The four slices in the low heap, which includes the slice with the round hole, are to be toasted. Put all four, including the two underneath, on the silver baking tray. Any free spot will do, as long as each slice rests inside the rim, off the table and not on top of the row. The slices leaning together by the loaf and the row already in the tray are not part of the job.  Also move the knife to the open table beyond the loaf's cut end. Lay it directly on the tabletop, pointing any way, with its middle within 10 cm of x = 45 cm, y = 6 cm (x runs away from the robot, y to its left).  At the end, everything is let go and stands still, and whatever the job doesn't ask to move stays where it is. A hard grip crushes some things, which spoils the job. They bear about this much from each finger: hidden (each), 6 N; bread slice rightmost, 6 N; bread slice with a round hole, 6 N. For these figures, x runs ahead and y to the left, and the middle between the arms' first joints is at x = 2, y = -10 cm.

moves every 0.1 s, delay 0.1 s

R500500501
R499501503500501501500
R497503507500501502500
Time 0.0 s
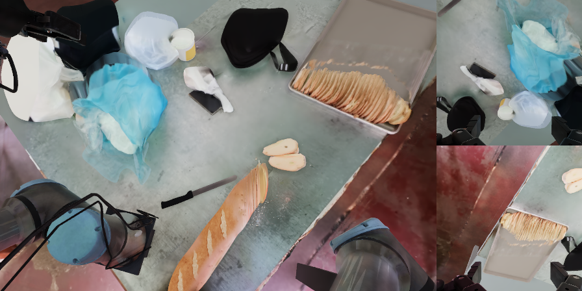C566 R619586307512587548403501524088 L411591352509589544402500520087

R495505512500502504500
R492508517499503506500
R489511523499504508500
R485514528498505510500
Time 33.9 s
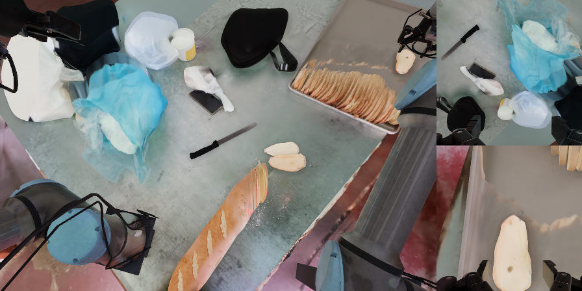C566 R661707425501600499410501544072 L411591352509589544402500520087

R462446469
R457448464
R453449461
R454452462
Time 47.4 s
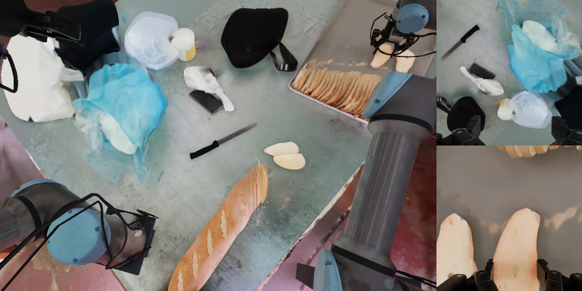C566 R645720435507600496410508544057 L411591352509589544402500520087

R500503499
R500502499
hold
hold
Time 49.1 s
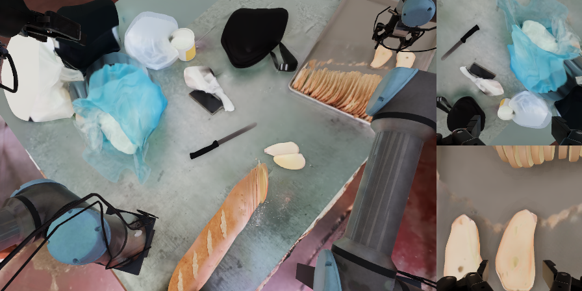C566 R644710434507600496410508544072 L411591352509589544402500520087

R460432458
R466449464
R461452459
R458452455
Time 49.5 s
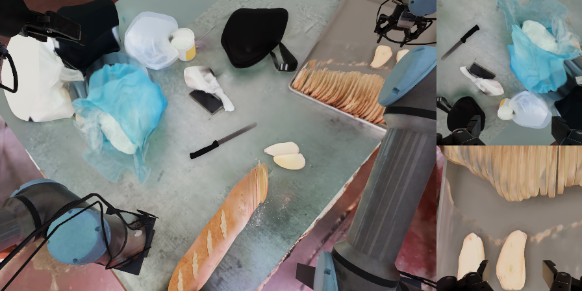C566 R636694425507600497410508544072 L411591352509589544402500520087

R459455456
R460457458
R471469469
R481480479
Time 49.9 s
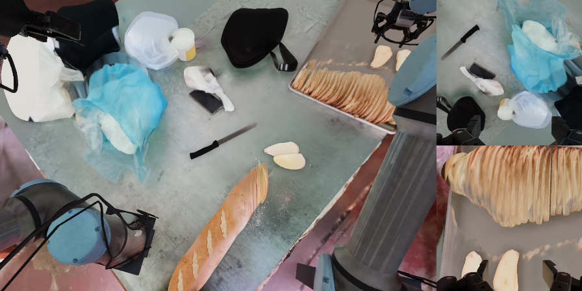C566 R627684415507600497410508544072 L411591352509589544402500520087

R489490489
R494495495
R497498498
R498499499
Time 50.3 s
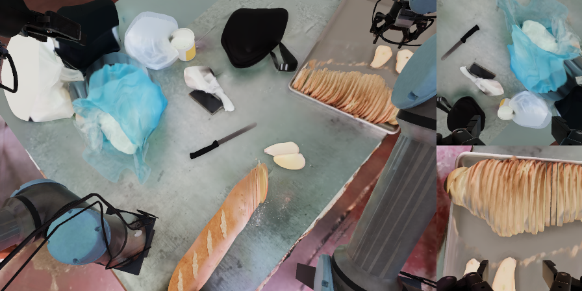C566 R624681412507600497410508544072 L411591352509589544402500520087

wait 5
R498502500
R491506498500503500500
R480512495501506500500
R467519490503510500500
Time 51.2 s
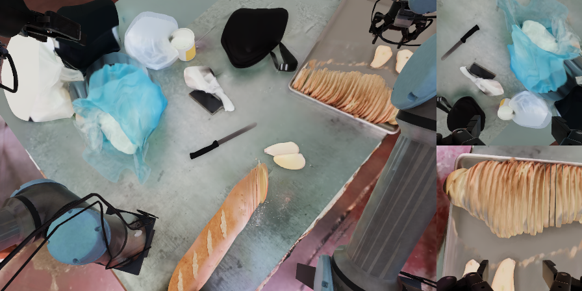C566 R623682412507600496411508545072 L411591352509589544402500520087

R453525483504514500500
R439531476505518500500
R427536466506522500500
R417540456507525501500
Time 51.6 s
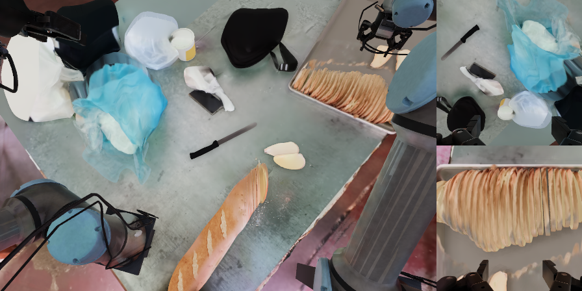C566 R611688408507600499417507555072 L411591352509589544402500520087

R409543444508527502500
R404544432508529503500
R402543421508531503500
R425532435506524503500
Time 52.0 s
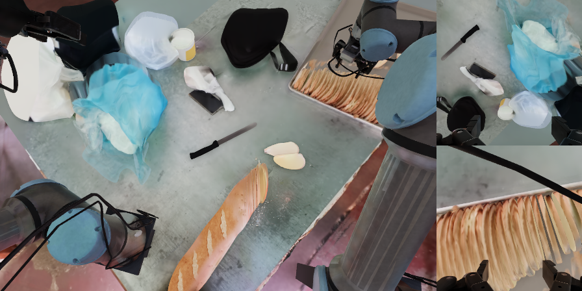C566 R589699394506600503432501573072 L411591352509589544402500520087

R426530427506524503500
R427528419506525504500
R424528405506527505500
R423526394506529506500
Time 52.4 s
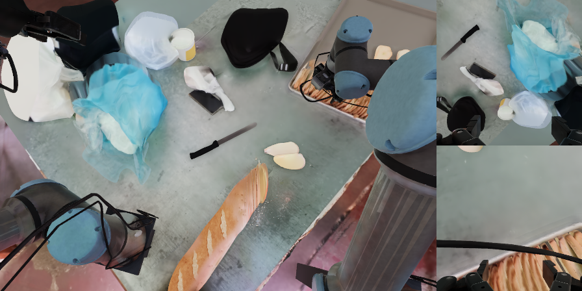C566 R570706376504600507449496586072 L411591352509589544402500520087

R442519416505522505500
R447516413505522505500
R452512413504521505500
R454510409504522505500
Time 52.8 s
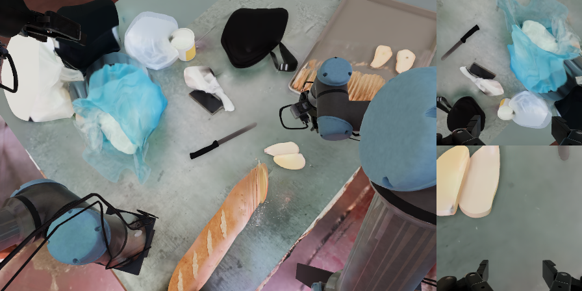C566 R556711353502599511468490594072 L411591352509589544402500520087

R458508409503521505500
R464506416503519505500
R472503429502515504500
R480502447502511503500
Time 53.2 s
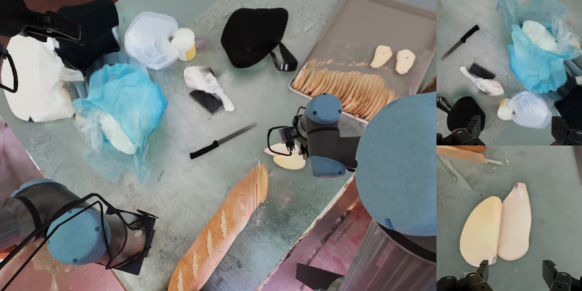C566 R546713332500599513484487598072 L411591352509589544402500520087

R488501466501507502500
R493500480501504502500
R497500490
R498500495
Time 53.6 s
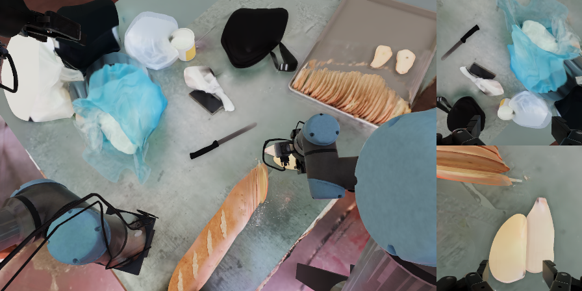C566 R543713324499599514490486598072 L411591352509589544402500520087

R499500498
hold
hold
hold
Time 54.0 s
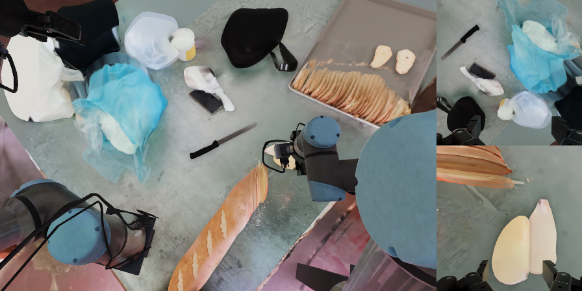C566 R543713324498599515491485598072 L411591352509589544402500520087

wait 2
R501509501
R501526500
R501536499500501499500
R500532499
R500524499
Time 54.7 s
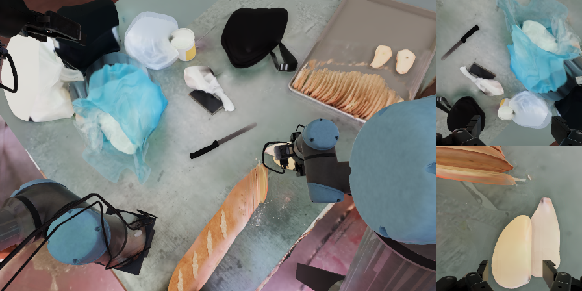C566 R543719324498599515491485598072 L411591352509589544402500520087

R500514499
R500508500
R500504500
R500502500
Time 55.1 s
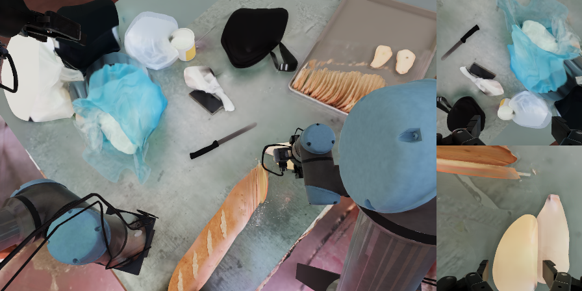C566 R543722324499599515492485599072 L411591352509589544402500520087

hold
hold
hold
hold
R500500500500500501485
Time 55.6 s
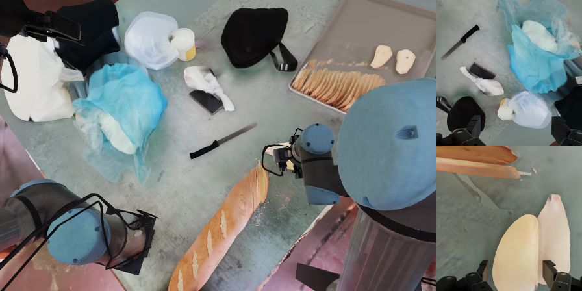C566 R543722324499599515492485599072 L411591352509589544402500520087

R500500500500500501485
R500499500500500501485
hold
R500493499
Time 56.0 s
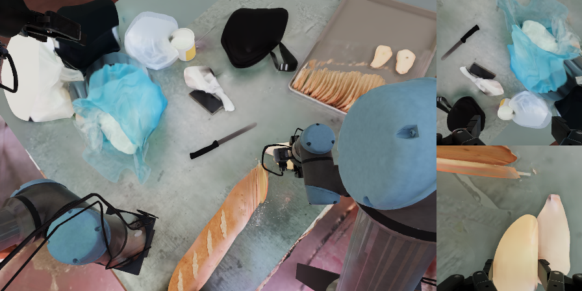C566 R543722324498599515492485599057 L411591352509589544402500520087

R500486500
R500470501
R501457502
R508443511
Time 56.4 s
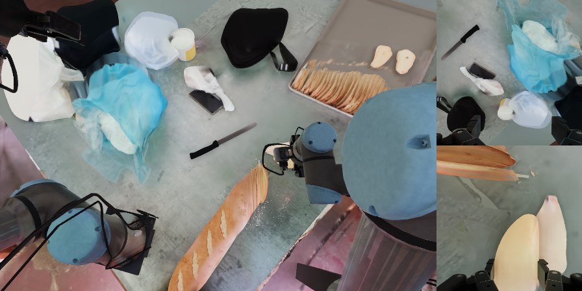C566 R543718324498599515492485599057 L411591352509589544402500520087

R514434520
R524431535
R532431547
R528447540
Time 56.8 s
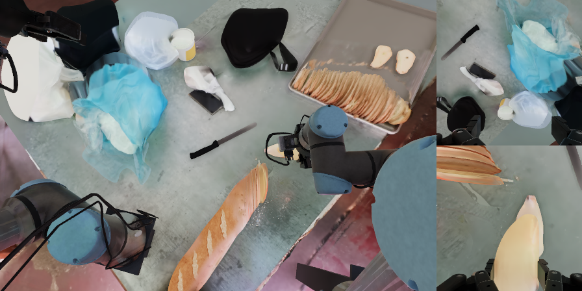C566 R547703330498599515492485599057 L411591352509589544402500520087

R532449545
R535449549
R528460540
R520471529
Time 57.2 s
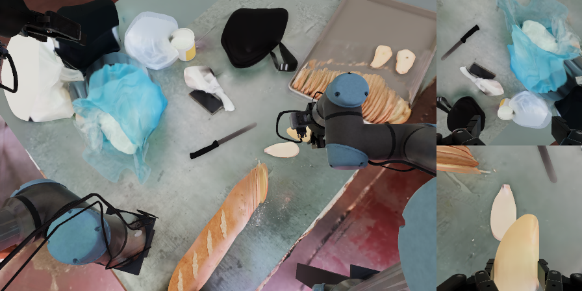C566 R554691341498599515492485599057 L411591352509589544402500520087

R512483517
R506491509
R502496504
hold
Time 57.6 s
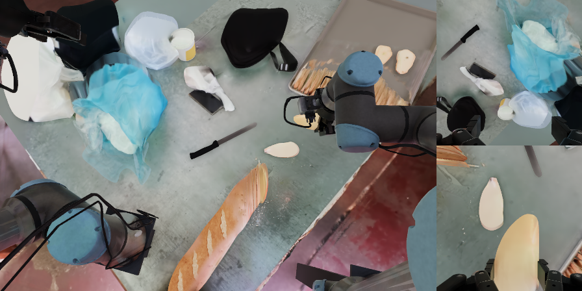C566 R558686345498599515492485599057 L411591352509589544402500520087

R498502498
R498503497
R498503497
R498503497
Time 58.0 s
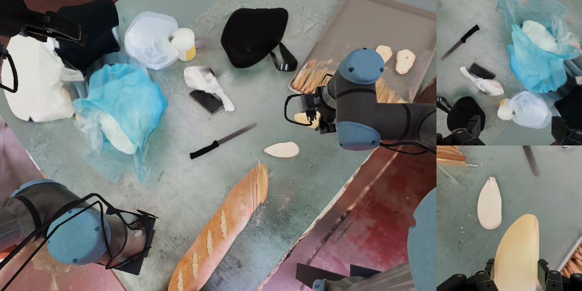C566 R558686346498599515492485599057 L411591352509589544402500520087

R499503498
R499502498
hold
hold
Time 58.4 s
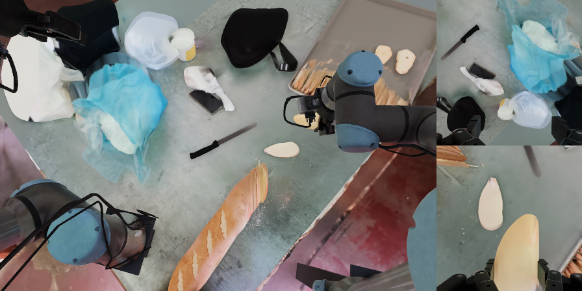C566 R557686345498599515492485598057 L411591352509589544402500520087

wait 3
R502499504
R504499511500498499500
R508499523499496499500
R512499537499493498500
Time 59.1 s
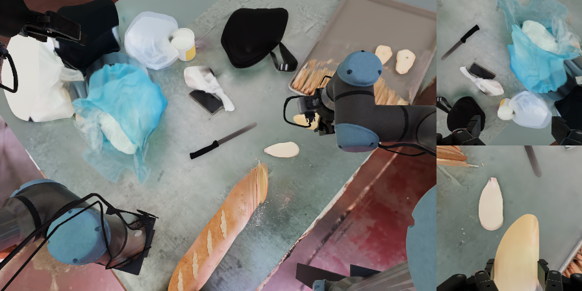C566 R558687346498599515491485598057 L411591352509589544402500520087

R518499552499491498500
R523500566498488497500
R529502579498485497500
R535504589498483497500
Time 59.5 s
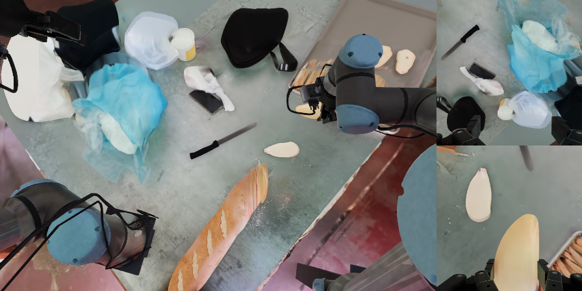C566 R562687359499599513483487598057 L411591352509589544402500520087

R541508597497481496500
R546511603497479496500
R551515606496478496500
R555520606496476496500
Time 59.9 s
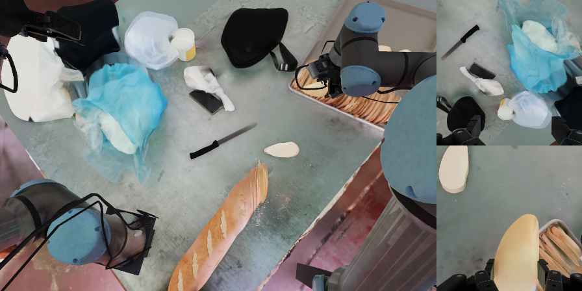C566 R572688383500599511467490594057 L411591352509589544402500520087

R559524604496475497500
R562529600496474497500
R565533594496474497500
R566536587496474497500
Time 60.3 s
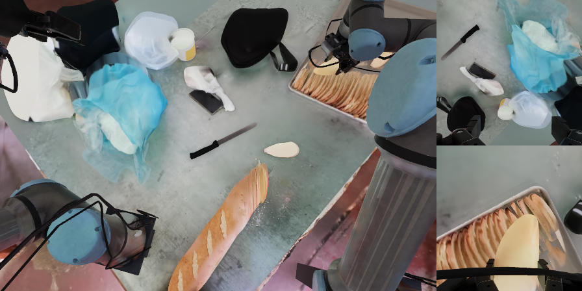C566 R586694408501600507447494585057 L411591352509589544402500520087

R566539579495474498500
R565541569495475498500
R563542560495475499500
R560543550496476499500
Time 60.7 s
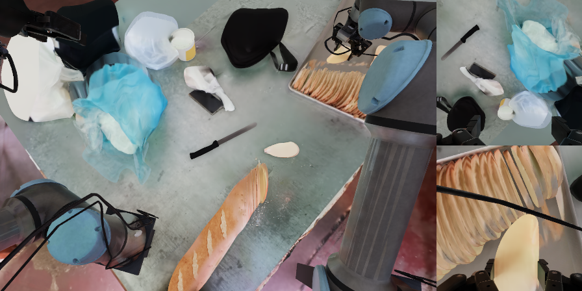C566 R601704427502600504430499572057 L411591352509589544402500520087

R556542541496478499500
R551540532496479499500
R546537524497481499500
R540533518497484500500
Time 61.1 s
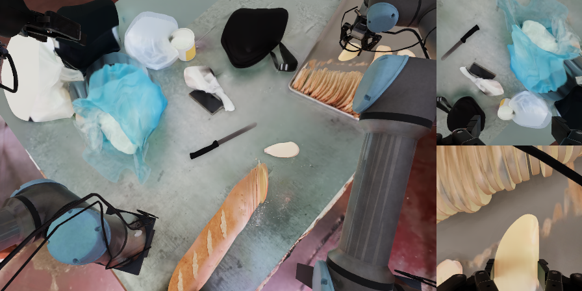C566 R614714437502600501418501558057 L411591352509589544402500520087

R533528512498486500500
R526523508498489500500
R519516505499492500500
R512511503499495500500
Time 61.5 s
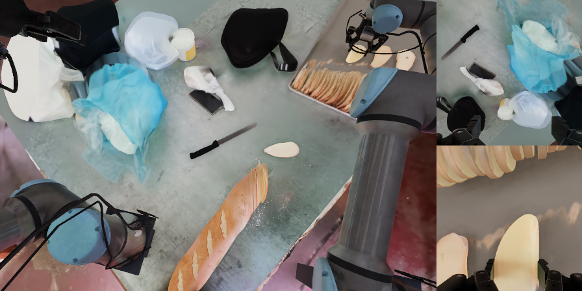C566 R622720440502600499412502548057 L411591352509589544402500520087

R507506502
R504503501
R502501500
hold
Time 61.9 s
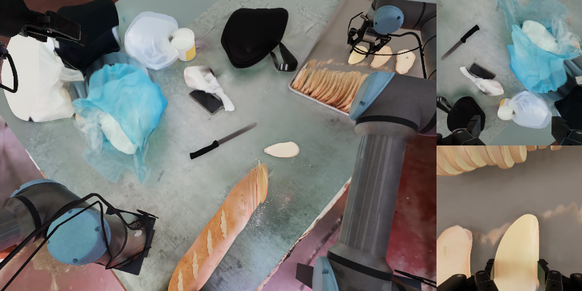C566 R623722440502600499411503546057 L411591352509589544402500520087

hold
hold
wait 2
R500500500500500500513
R500500500500500500513
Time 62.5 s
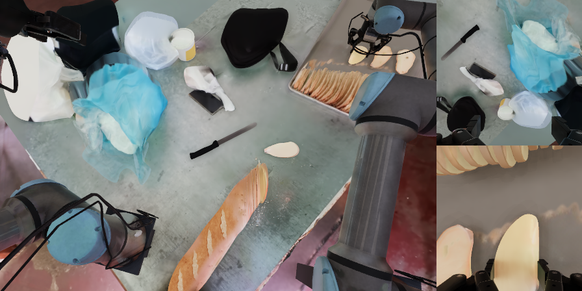C566 R623722440502600499411503546057 L411591352509589544402500520087

R500499501500500500513
R500499501500500500513
R500492501
R500487500
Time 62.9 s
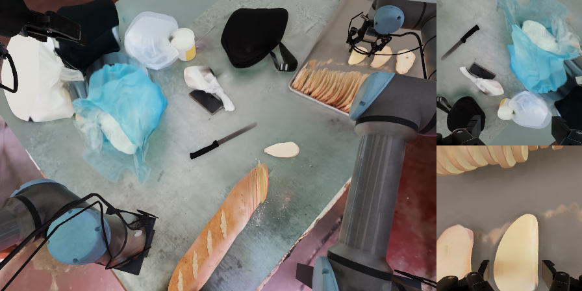C566 R624721440502600499411503546070 L411591352509589544402500520087

R499472499
R499457498
R491441490
R484432481
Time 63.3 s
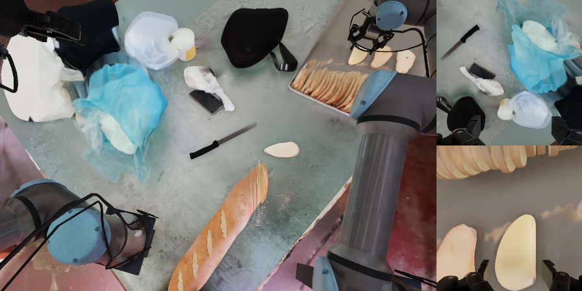C566 R623715440502600498411503546070 L411591352509589544402500520087

R472429467
R463429457
R468446463
R464449457
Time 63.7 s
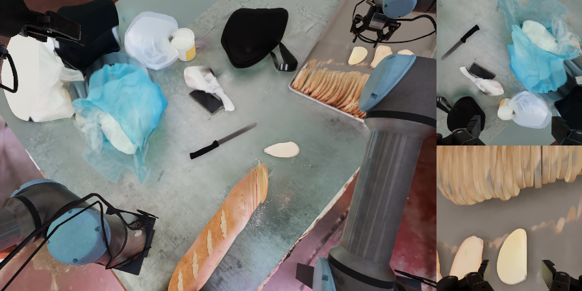C566 R617699432502600498411503546070 L411591352509589544402500520087

R461449453
R468460462
R477471472
R486482483
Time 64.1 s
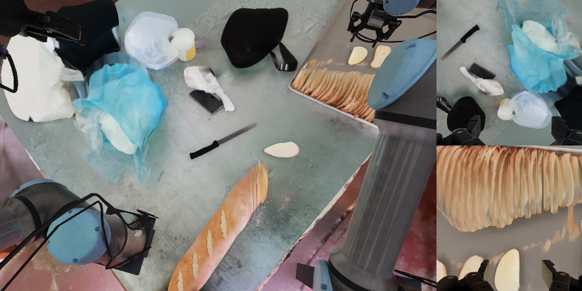C566 R609688422502600498411503546070 L411591352509589544402500520087

R492490491
R496494496
R498497499
hold
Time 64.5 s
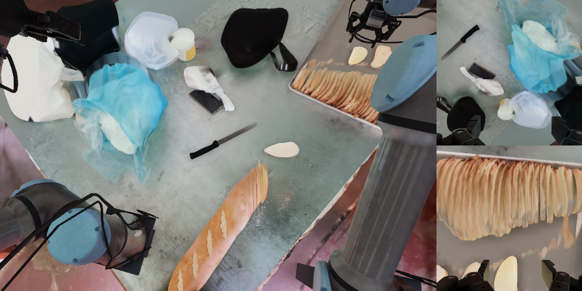C566 R607686420502600498411503546070 L411591352509589544402500520087

hold
R501501502
R501501502
R501501502
R501502501
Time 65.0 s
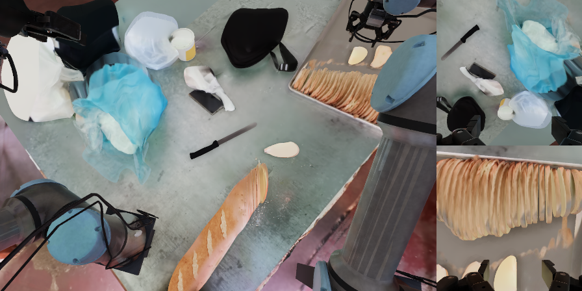C566 R607685420502600499411503546070 L411591352509589544402500520087

R500503499
R500503499
R500502499
hold
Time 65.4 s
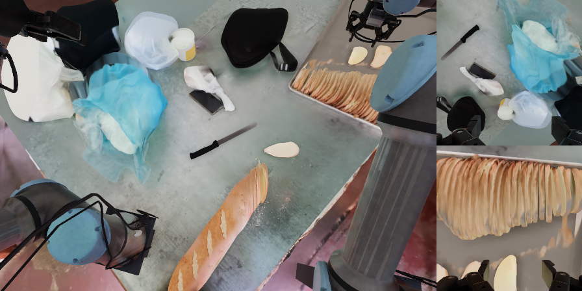C566 R607686420502600499411503546070 L411591352509589544402500520087

hold
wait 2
R498501498
R491503496500503500500
R481507491501506500500
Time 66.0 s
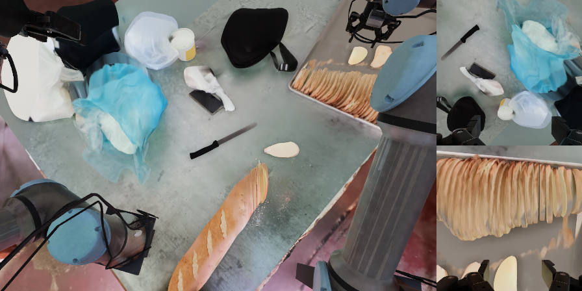C566 R607687420502600498411503546070 L411591352509589544402500520087

R467511486501510500500
R453516478501515500500
R441522469501519500500
R430526459502522500500
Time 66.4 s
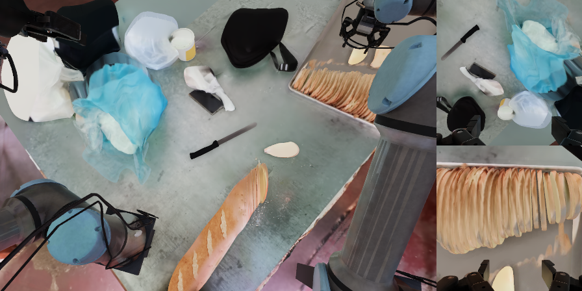C566 R599691416502600498416503554070 L411591352509589544402500520087

R422529448502525500500
R416532436502527500500
R413533425502529500500
R412533415502531500500
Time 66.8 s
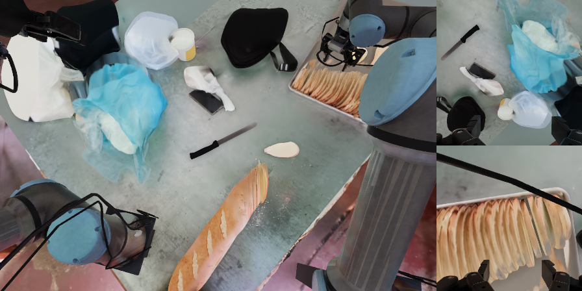C566 R580699402502600499429502571070 L411591352509589544402500520087

R414532406501532500500
R435523426501524500500
R439522421501524501500
R442520416501524501500
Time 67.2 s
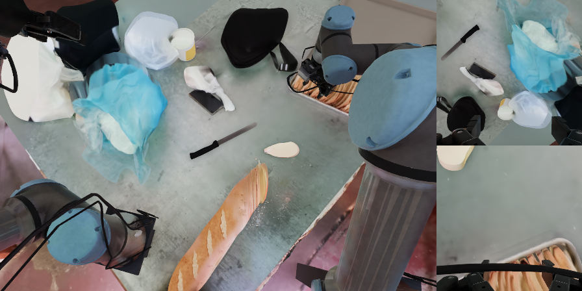C566 R561706382501600499448502585070 L411591352509589544402500520087

R442520407501526501500
R444519401501527501500
R450517401501526500500
R457514406501523500500
